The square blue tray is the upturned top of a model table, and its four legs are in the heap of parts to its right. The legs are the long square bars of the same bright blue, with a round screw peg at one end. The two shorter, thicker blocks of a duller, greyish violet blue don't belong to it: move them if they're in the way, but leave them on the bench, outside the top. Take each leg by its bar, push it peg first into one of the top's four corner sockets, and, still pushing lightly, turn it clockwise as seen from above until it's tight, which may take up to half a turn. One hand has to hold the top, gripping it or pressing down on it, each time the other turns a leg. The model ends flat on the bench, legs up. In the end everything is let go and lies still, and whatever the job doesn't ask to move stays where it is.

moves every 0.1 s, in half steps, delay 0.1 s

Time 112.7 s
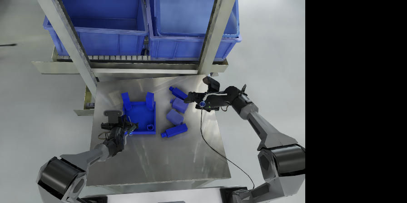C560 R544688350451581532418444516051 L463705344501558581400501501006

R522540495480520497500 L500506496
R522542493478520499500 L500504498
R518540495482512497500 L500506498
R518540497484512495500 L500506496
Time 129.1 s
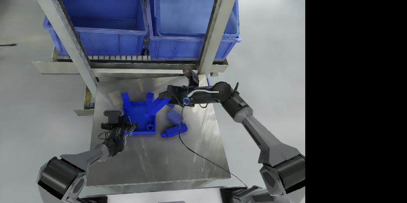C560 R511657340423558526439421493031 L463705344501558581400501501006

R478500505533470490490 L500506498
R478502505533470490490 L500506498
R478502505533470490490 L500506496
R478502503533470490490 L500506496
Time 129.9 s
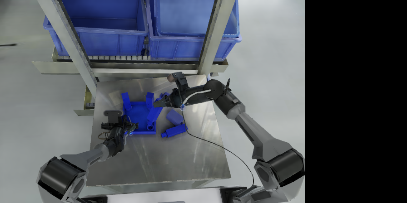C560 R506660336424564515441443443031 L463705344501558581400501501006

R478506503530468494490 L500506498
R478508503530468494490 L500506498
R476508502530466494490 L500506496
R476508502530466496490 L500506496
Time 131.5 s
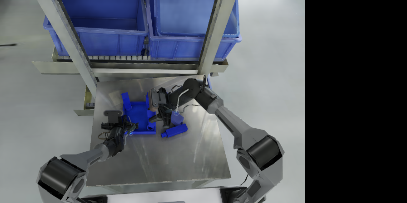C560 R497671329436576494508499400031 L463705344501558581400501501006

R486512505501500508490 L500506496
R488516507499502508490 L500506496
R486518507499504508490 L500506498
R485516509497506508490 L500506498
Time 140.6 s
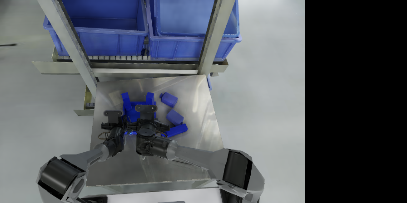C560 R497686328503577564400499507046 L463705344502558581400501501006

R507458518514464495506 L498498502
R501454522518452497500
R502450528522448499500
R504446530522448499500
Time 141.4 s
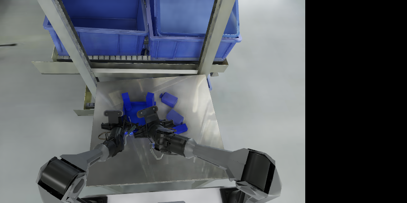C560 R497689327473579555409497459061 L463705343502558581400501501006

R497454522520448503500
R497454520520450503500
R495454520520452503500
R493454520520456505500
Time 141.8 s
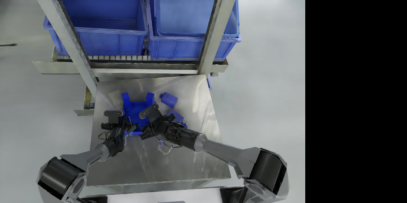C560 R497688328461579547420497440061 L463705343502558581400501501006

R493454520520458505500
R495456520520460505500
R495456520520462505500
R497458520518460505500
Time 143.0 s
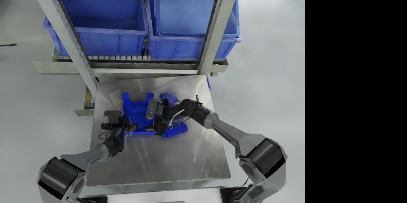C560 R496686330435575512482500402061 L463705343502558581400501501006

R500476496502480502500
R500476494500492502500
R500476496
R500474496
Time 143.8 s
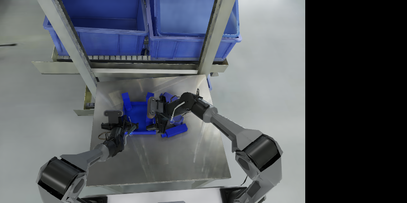C560 R495684330434575504494500400061 L463705343502558581400501501006

R502492498
R500494500
hold
hold
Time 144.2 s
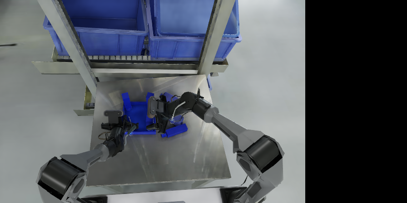C560 R495683330434575505494501400061 L463705343502558581400501501006

hold
R500500500500500500460
R500500500500500500460
R500500500500500500460
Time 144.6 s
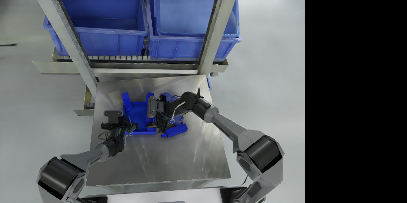C560 R495683330434575504494501400039 L463705343502558581400501501006

R500500504502502500470
R500500504502502500470
R500500502500502500470
R500500502
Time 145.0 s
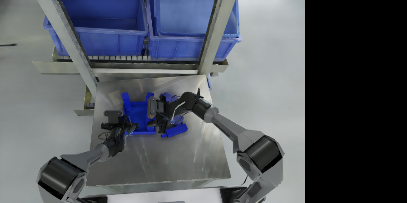C560 R495683330434575504495500400031 L463705343502558582400501501006

hold
R502512502
R504520500
R504526500
R506532498
R506534498
R504534500500514498490
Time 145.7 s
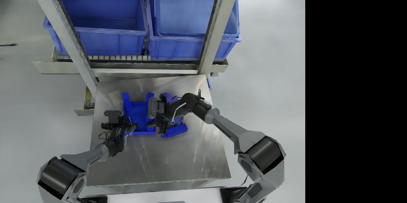C560 R495683329433574505493501400031 L463705344502558582400500502006

R504534500498530498490
R506534500498542496490
R506534500496546496490
R500500500500500500490
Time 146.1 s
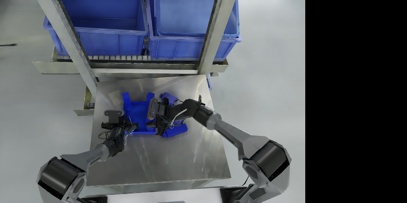C560 R495683329433573516479503402031 L464705344502557582400500503006

R500500500500500500490 L498502498
R502504502 L496502498
R498504500
R498504500
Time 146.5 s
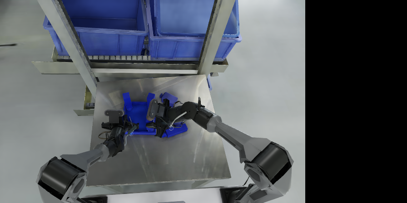C560 R496683329434573517477502403031 L464705344502558582400500503006

R500520502500490496490 L499522486490500499495
R502534504498480494490 L502540474482500499495
R504540504496476494490 L502548470480502499495
R504538500499476492490 L502544472482504501495
R504536496501478492490 L504542474482504501495
R504536496501482492490 L504544472482506501495
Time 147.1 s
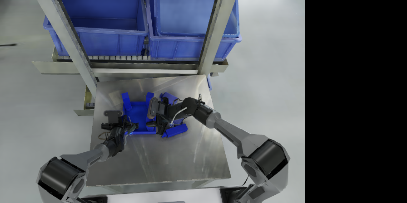C560 R495683330432572512483501401031 L463705343501558581400501501006

R504538494501484492490 L504542472482506503495
R504538494501500492490 L506542472482506503495
R504536494499516492490 L506544472482506503495
R509534509498528494490 L504546470482506503495
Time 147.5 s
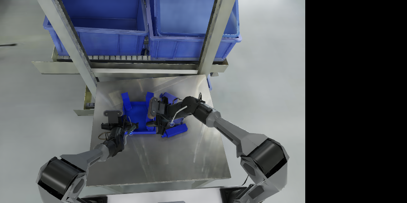C560 R495683330432572512484501401031 L463705343501558581400501501006

R515530523500532496490 L502548468480506501495
R514528531500532498490 L500550466478504501495
R516526535500530498490 L498552464478502501495
R516524537502542500490 L500554462478504501495
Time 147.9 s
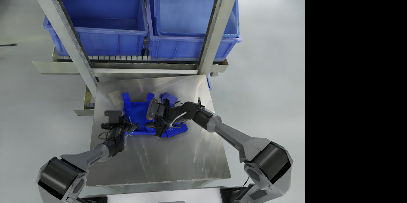C560 R495683329434572519474501403031 L464705343502558581400500502006

R517522541502554502490 L500554462478504501495
R517520543502558504490 L498556462476502498495
R519518547502558506490 L497556460476500498495
R519516551499556508490 L495558458476498496495
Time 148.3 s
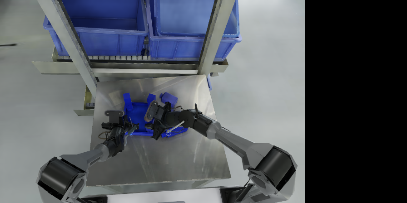C560 R495683328438573528460502408031 L464705343503558581400499504007

R519516553499556510490 L495560458476498496495
R519516551497554512490 L495560458474498496495
R521518549495554512490 L493562455474498496495
R523522548493552512490 L493564453474498496495
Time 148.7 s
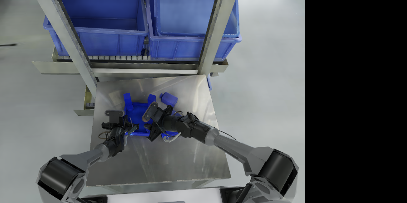C560 R496683328444574538446502416033 L464705343503558581400499505007

R525526546491552511490 L493564453472496496495
R525524546493542510490 L493564453472496496495
R525524546493534510490 L493564453472498496495
R525526546493528510490 L493564453474498496495
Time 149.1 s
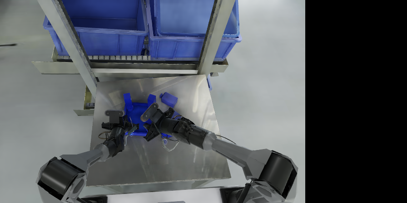C560 R496683328450573546435503424034 L464705343503558581400499504007

R523524546493526510490 L493564453474498496495
R523526546493524510490 L491564453474496496495
R523524546493524510490 L493564453472496496495
R523524546493522508490 L493564453472496496495
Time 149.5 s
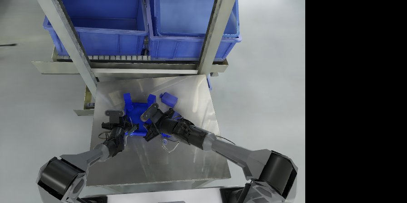C560 R496683328450573546434502425034 L464705343503558581400499504007

R523524546493522508490 L493564453474498496495
R518518535495518508490 L494548466480498497495
R512512529498514506490 L496534474486498497495
R510510525498512506490 L495526480488498499495
R507506520500510506490 L497520486492498499495
R505504516500508504490 L497514490494500500495
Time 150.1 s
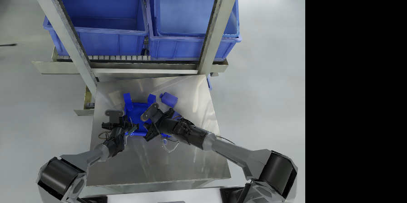C560 R496683328450573546433502425034 L464705343503558581400499504007

R503502514500508504490 L496510494496500500495
R501500512500506504490 L498506496498500500495
R499500510500506504490 L498502500
R497498508502504504490 L498498502502500500495
R496496506 L498492506
R496496504 L498492506504500500495
R496496506 L498494506
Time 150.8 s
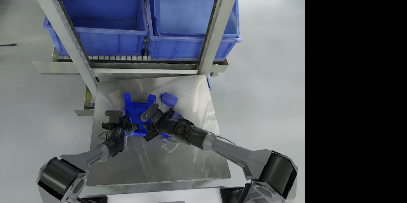C560 R496683328450573547433502425034 L464705343503559581400499504007

R496496506 L498494506
R496496506 L498494506
R496496506 L496492506
R496496506 L496494506
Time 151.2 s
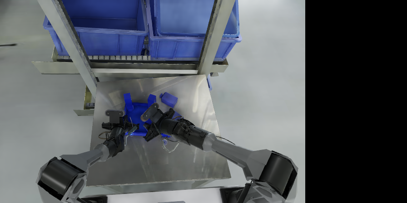C560 R496683328451573547433502426034 L464705343503558581400499505007

R496496506 L496494504
R496496506 L496494504
R496496506 L496494504
R496496506 L498494504
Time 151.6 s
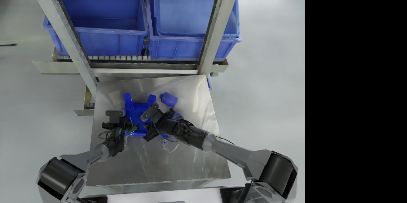C560 R496683328451573547432502426034 L464705343503558581400499505007

R496496506 L498494504
R496496506 L498496504
R496496506 L498496504
R498496504 L498496502
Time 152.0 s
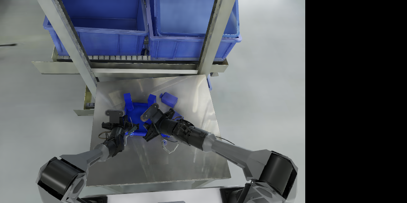C560 R496683328451573547432502426034 L464705343503558581400498505007

R498496504 L498496502
R498498504
R498496504
R500498504
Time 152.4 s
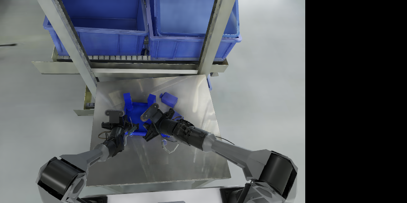C560 R496683328450573548432502426034 L464705344503558582400498505007

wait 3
R500502500500500500528 L502502498498500500522
R502506498500502498528 L500506496498502500522
R511484489502498494522 L502492496498502502514
R522466471505490486500 L504476494496506504500
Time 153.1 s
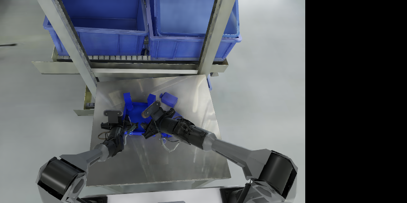C560 R496682330449571549427495431058 L463705344501558582400501501026

R532460466503492484500 L509464491496512502500
R537462462499496486500 L515456489496514496500
R540488469489504487500 L523456483495518492500
R542510475481512489500 L527460478495522488500
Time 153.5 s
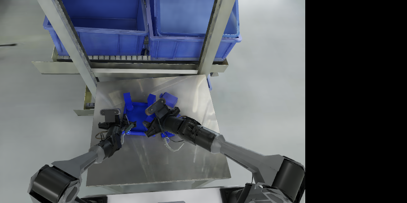C560 R500674328450570550424492435059 L462700342502558581400505500027

R545524479477518490500 L532462472491526485500
R547530481474522492500 L532466466489526483500
R545530483474524492500 L535468458487528485500
R545536481473524490500 L535466454487530487500
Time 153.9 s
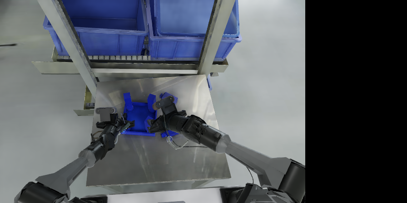C560 R506674327454574549415479452059 L464692339514559580402517505027

R543540479471524490500 L535464450487532487500
R543538479473524490500 L537464448485534487500
R541536481473524490500 L542460447485536489500
R539536481473524488500 L544456447485536489500
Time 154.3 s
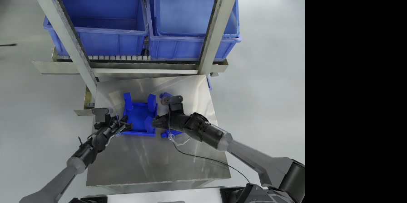C560 R511677327461580546408468476059 L466685333528560575405528513027

R537538478473524488500 L544454443482534493500
R535540478471524488500 L542456441480534495500
R533546478469524486500 L538458438476532502500
R533548478469522486500 L534462438476532506500
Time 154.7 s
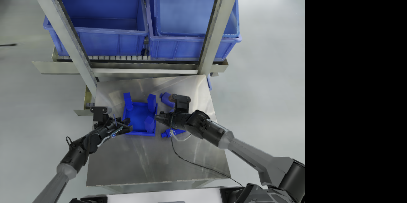C560 R515679327466584543408461503059 L471676326541563566409535523027

R532550476469522484500 L528466440475528512500
R532550474469522484500 L526470442475528516500
R530550472469524484500 L526472444477528521500
R530550472467524484500 L524474443476526523500
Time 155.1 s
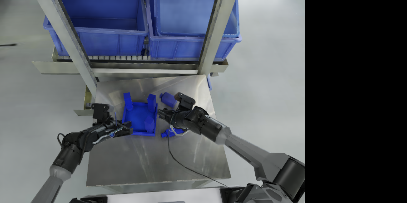C560 R518682328471588537413459529059 L473669319543572555410533528027

R528550472467524482500 L522476445478524525500
R528550470467524482500 L519478447480522527500
R526552468467524480500 L517480449482520529500
R526552466465522480500 L513484453482520529500
